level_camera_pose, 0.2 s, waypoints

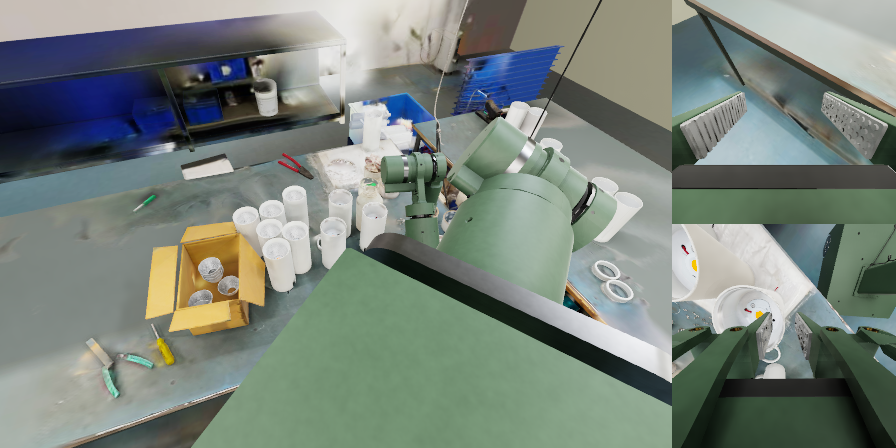R 197 733 507, 0 100 0, -48 0 -88, 29. L -691 798 -118, -61 69 39, 53 -1 85, 85. Base. Head -58 48. Camera 904, 0 74 67, 100 0 0
R549683377500600500452500412029 L327700220439569539553499585085 B500500500 E500500

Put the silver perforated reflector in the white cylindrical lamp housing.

R548676376500600500453500412030 E501500
